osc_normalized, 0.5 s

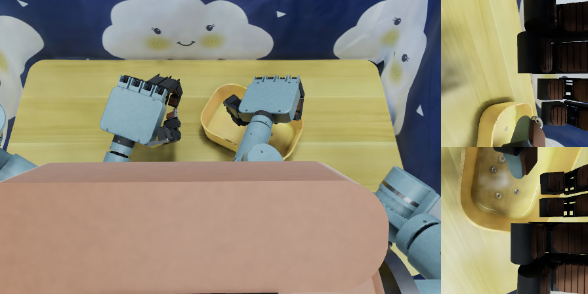R 453 -136 114, -16 -19 -97, -74 67 -1, 18, tips -71 -80 102, -72 -107 109, -49 -117 107, -14 -82 62, 5 -92 53. L 442 74 169, 37 -29 -88, 93 3 37, 8, tips -70 85 97, -68 105 103, -43 108 97, -12 82 60, 8 91 52. Camera 8 -14 846, 44 -2 -90, -1 -100 1

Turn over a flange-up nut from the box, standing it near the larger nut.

[0.074, -0.083, -0.068, -0.239, -0.075, 0.036, 0.73, 0.000, 0.000, 0.000, 0.000, 0.000, 0.000, 0.000, 0.000, 0.000, 0.000, 0.000, 0.000, 0.000, 0.000, 0.000, -0.075, 0.063, -0.060, 0.101, 0.060, 0.023, 0.90, 0.000, 0.000, 0.000, 0.000, 0.000, 0.000, 0.000, 0.000, 0.000, 0.000, -0.003, -0.006, 0.000, 0.000, 0.000]
